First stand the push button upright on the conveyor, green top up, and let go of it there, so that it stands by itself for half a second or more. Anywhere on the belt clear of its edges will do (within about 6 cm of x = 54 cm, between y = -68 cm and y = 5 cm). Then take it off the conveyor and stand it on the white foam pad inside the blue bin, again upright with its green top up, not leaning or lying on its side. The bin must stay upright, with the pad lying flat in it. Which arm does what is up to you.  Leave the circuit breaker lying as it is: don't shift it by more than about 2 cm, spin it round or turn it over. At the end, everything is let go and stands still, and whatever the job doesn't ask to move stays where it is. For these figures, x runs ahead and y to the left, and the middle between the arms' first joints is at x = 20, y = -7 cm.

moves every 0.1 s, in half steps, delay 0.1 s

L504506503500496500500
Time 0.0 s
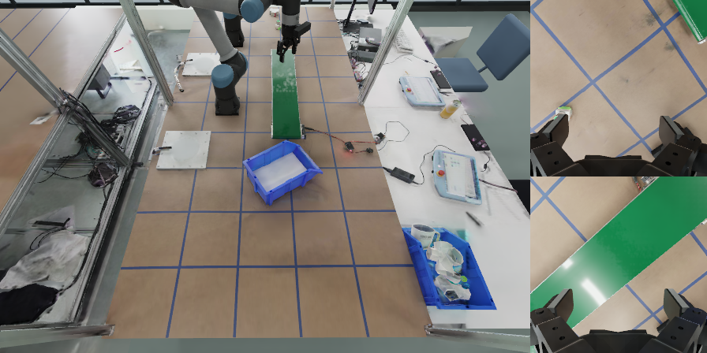C560 R531671512503600498434500425085 L526677690498600500437499422085

L512522512500484500500
L525546528500466500500
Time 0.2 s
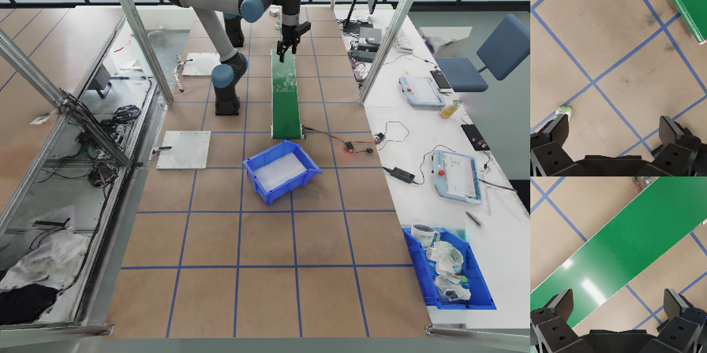C560 R531671512503600498434500425085 L527678691498600500439499421085

L534572546500448500500
L537592562500434500500
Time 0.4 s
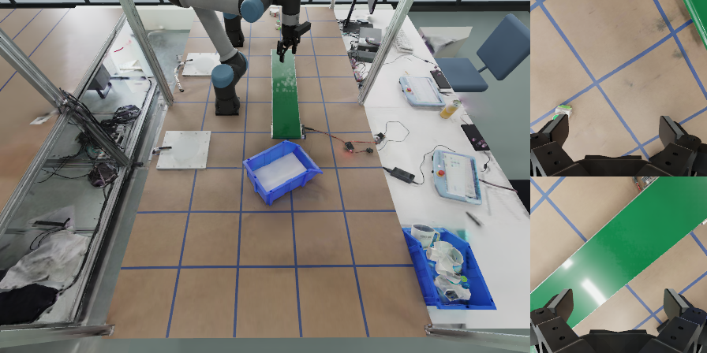C560 R531671512503600498434500425085 L530683694498600500452499412085

L533608577502424499500
L524618591503416501500
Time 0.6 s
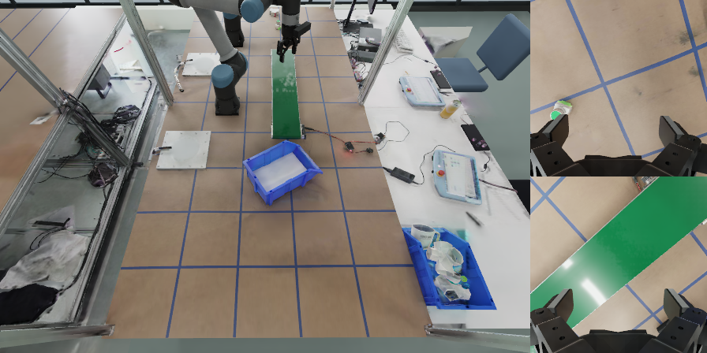C560 R531671512503600498434500425085 L534692701499600500474500403085

L512626601501412502500
L496626606500410500500
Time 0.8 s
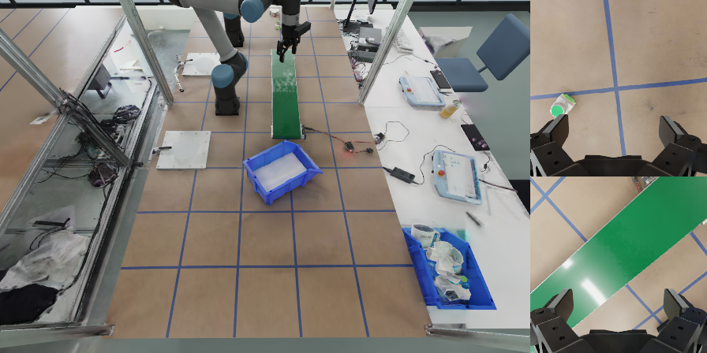C560 R531671512503600498434500425085 L536703710499600500502500400085

L482622605500414500500
L468614598500418500500
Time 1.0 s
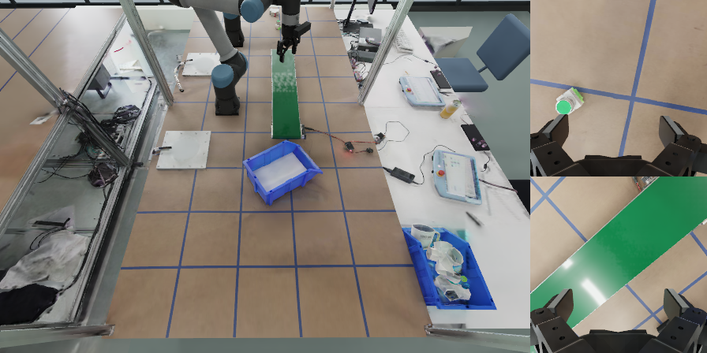C560 R531671512503600498434500425085 L535712717500600500523500403085

L460602586500426500500
L456584570500438500500
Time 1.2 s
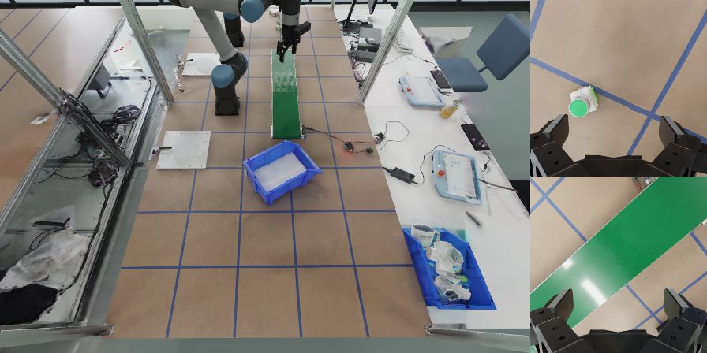C560 R531671512503600498434500425085 L532724728500600500552500415085

L463562552501452502500
L474540533499470503500
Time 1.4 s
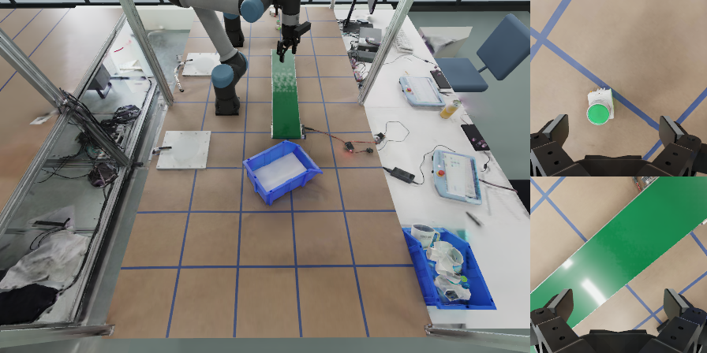C560 R531671512503600498434500425085 L528730734501600500566500425085

L485520514499486503500
L493508504
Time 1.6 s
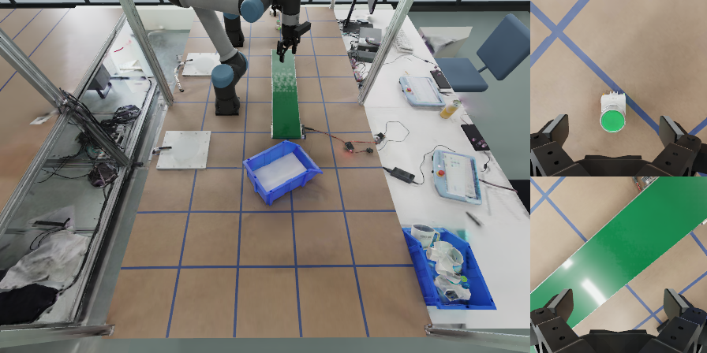C560 R531671512503600498434500425085 L527732736500600500570500429085

L495504498
L495504498
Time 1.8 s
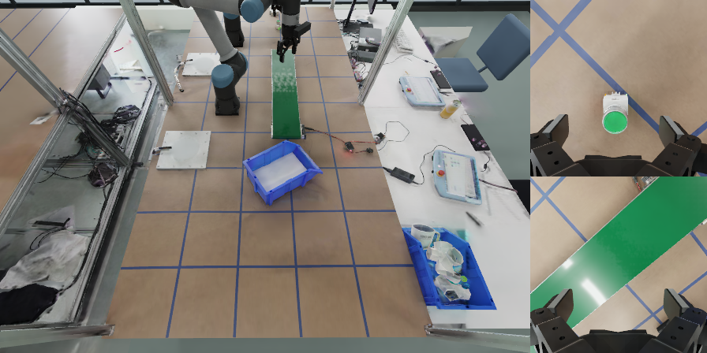C560 R531671512503600498434500425085 L527732736500600500570500429085

L495504498
L496502500
hold
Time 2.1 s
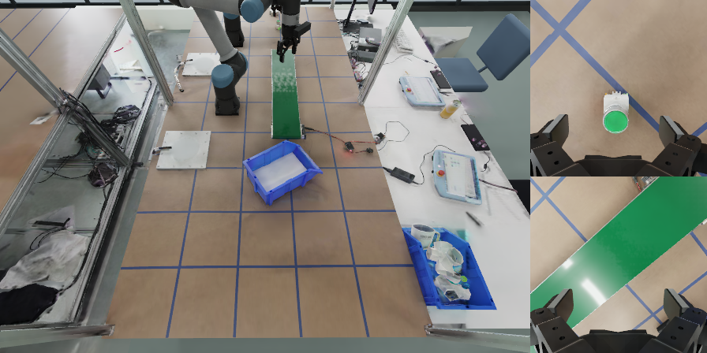C560 R531671512503600498434500425085 L527732735500600500570500429085

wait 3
L499512498
L499524498
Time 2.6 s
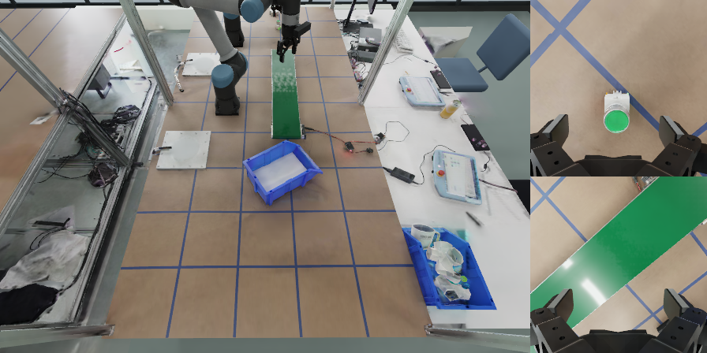C560 R531671512503600498434500425085 L527733735500600500570500429085

L498534496
L499534498
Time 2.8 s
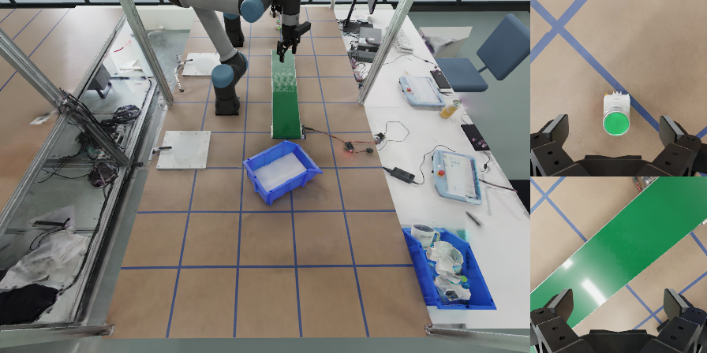C560 R531671512503600498434500425085 L527736735500600500570500429085

L500534496
L501534497
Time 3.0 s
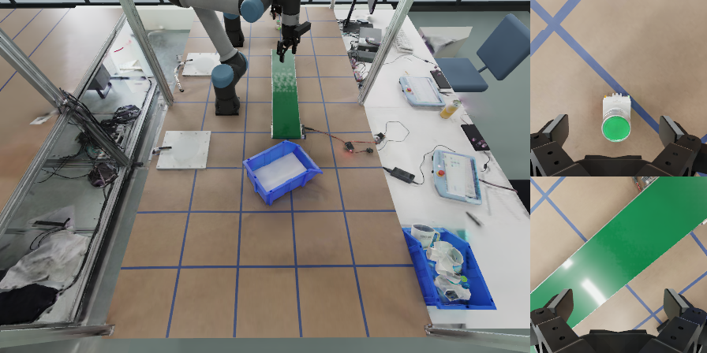C560 R531671512503600498434500425085 L526739735500600500570500429085

L498534496
L499534498
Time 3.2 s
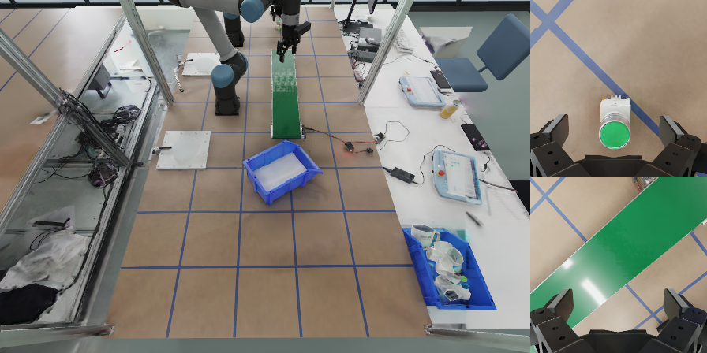C560 R531671512503600498434500425085 L526742735500600500570500429085

L499522498
L499512498
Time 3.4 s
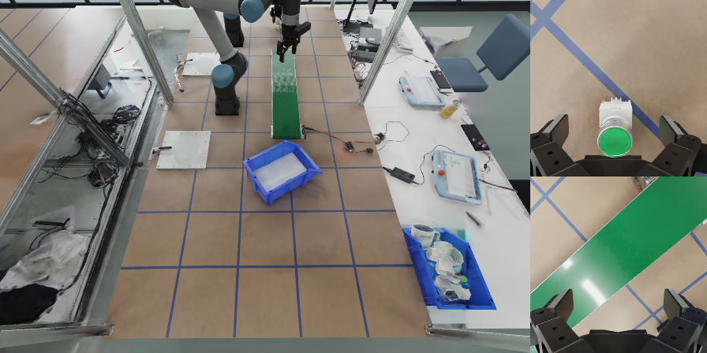C560 R531671512503600498434500425085 L526744735500600500570500429085

L499504498
L500504500500500500460
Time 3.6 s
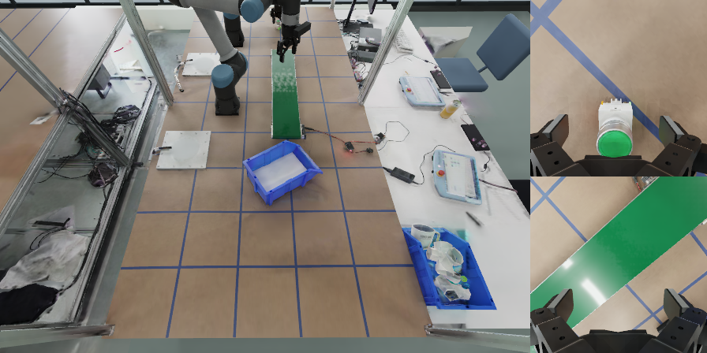C560 R531671512503600498434500425085 L526745735500600500570500429085

L502502499500500500460
L500500500500500500460
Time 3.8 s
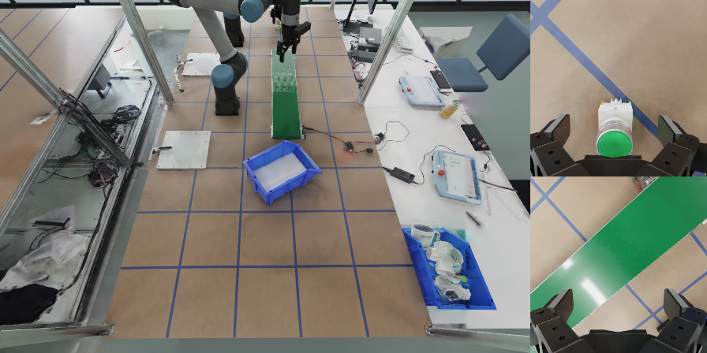C560 R531671512503600498434500425085 L526745735500600500570500429067

L500500500500500500460
L500500500500500500460
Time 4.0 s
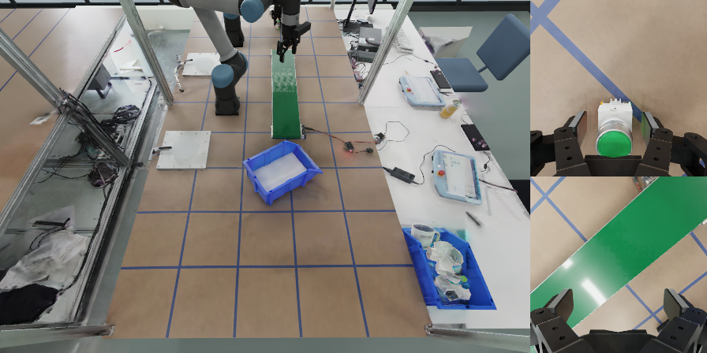C560 R531671512503600498434500425085 L526745735500600500570500429040

L500500500500500500460
L500500500500500500472
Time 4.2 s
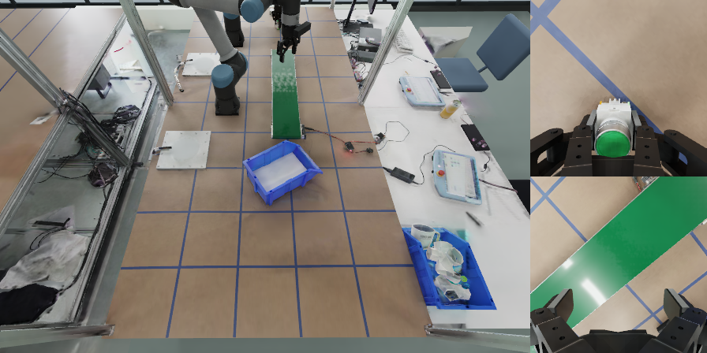C560 R531671512503600498434500425085 L526745735500600500570500429028

L500500500500500500472
L500488500500500500472
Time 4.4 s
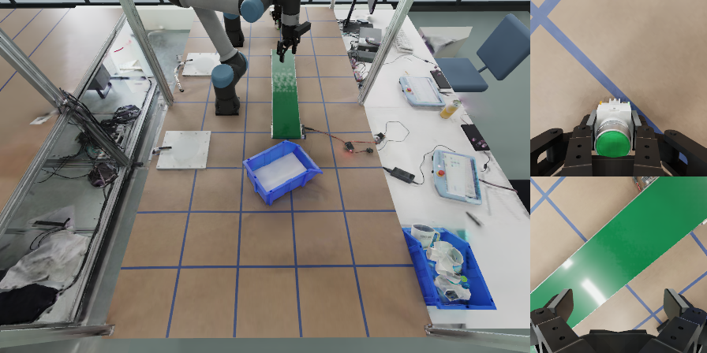C560 R531671512503600498434500425085 L526745735500600500570500429028

L500476500
L502466499
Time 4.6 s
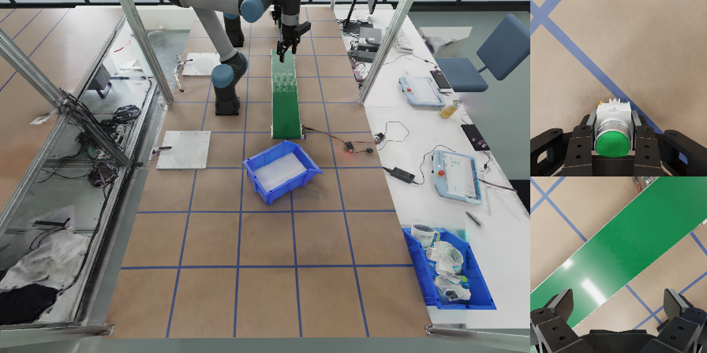C560 R531671512503600498434500425085 L526743735499600500570500429028

L502464499
L503464501
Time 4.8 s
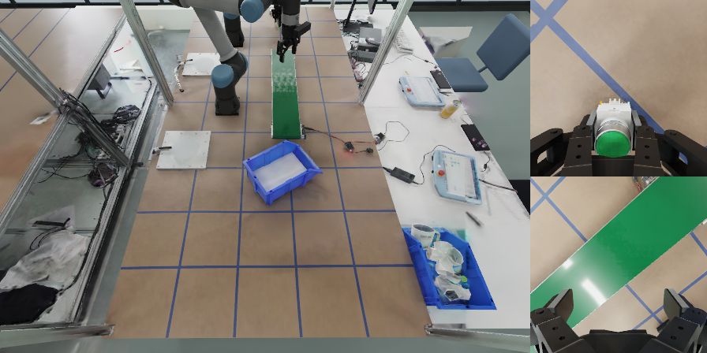C560 R531671512503600498434500425085 L526740734499600500570500429028

L503466501
L504468500
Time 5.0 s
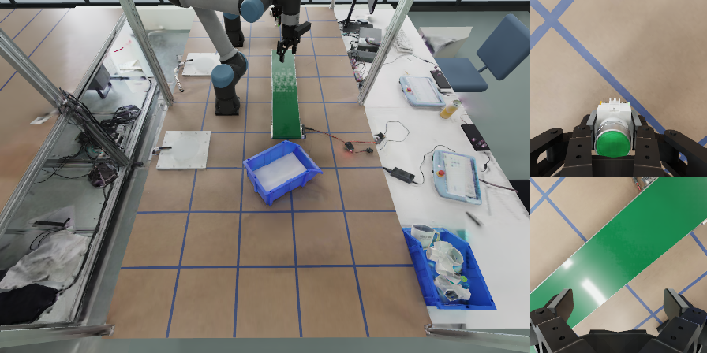C560 R531671512503600498434500425085 L526738734499600500570500429028

L503466501
L503464501
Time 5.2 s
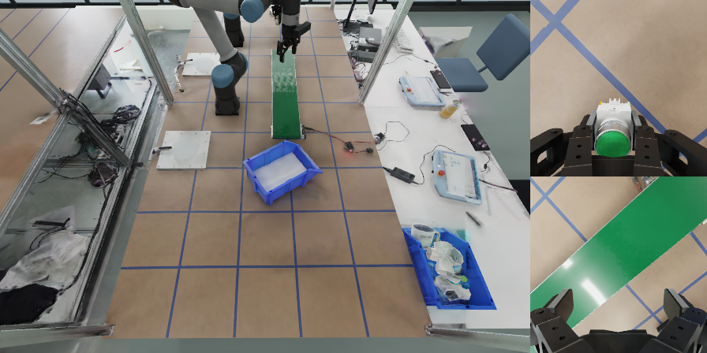C560 R531671512503600498434500425085 L526735734499600500570500429028

L503464501
L504464500
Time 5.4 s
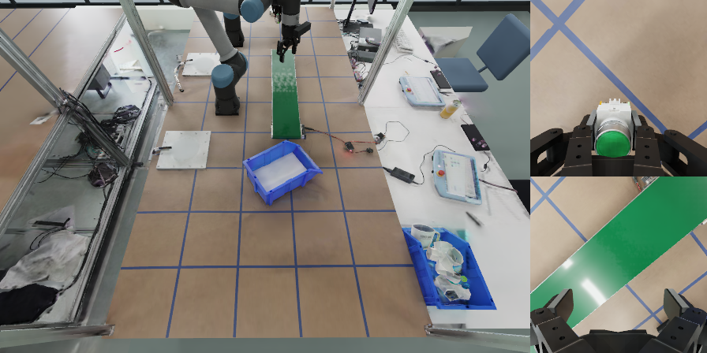C560 R531671512503600498434500425085 L526732735499600500570500429028

L504466500
L503478501
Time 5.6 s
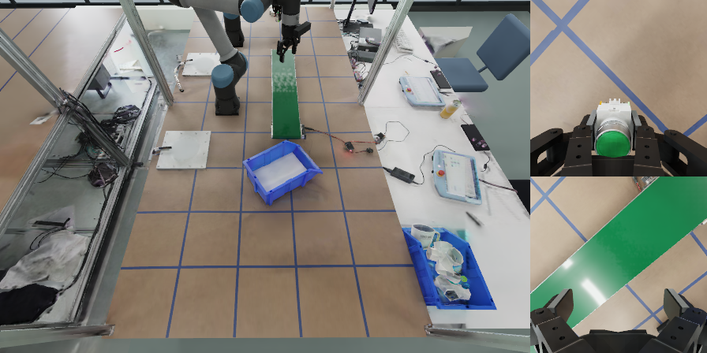C560 R531671512503600498434500425085 L526729735499600500570500429028

L503490501
L503496501
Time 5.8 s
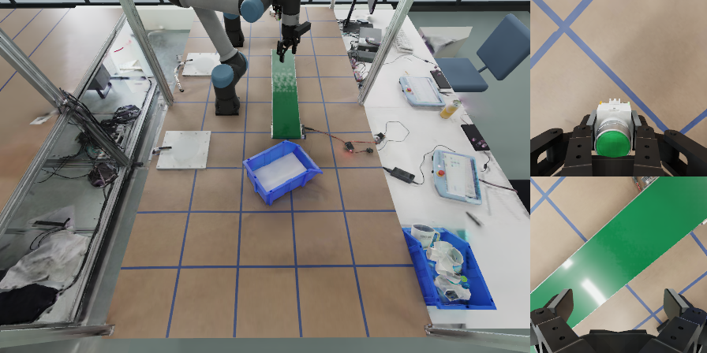C560 R531671512503600498434500425085 L526728735499600500570500429028

L502496499
hold
hold
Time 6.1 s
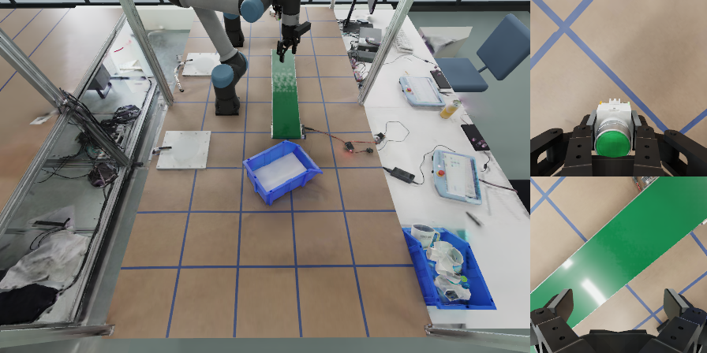C560 R531671512503600498434500425085 L526728735499600500570500429028

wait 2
L508500494
L525498474
L550496447
